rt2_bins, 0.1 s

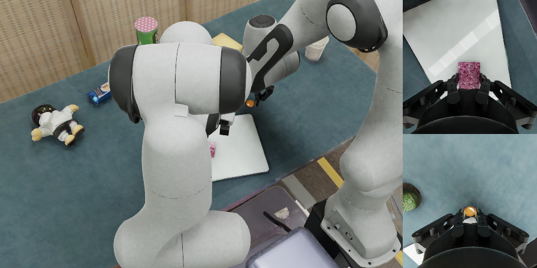R 458 -181 38, 0 0 -100, -67 -74 0, 26. L 368 35 29, -1 1 -100, -83 55 2, 51. Camera -293 346 1121, 52 -24 -82, -42 -91 0

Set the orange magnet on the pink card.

0 128 128 128 128 128 128 255 128 128 128 128 128 128 222
